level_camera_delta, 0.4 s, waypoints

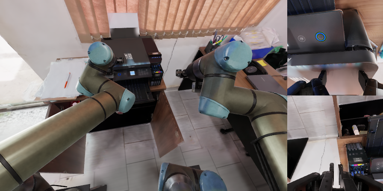R 230 423 415, -2 82 57, -100 0 -3, 10. L -152 473 548, -9 71 70, -99 0 -12, 63. Camera 988, 6 83 56, 100 -7 0

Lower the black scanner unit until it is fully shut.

R500501500500500500499 L500503500500500500501
